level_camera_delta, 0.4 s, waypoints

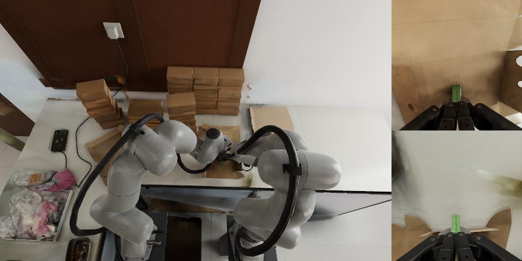R 310 1200 497, -9 100 2, -9 1 -100, 0. L 180 1219 498, 23 97 -2, 97 -23 -6, 0. Camera 1235, 2 86 51, 100 -2 0

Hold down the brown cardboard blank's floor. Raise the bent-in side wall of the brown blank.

R481487495498497506499 L505510501500500498501
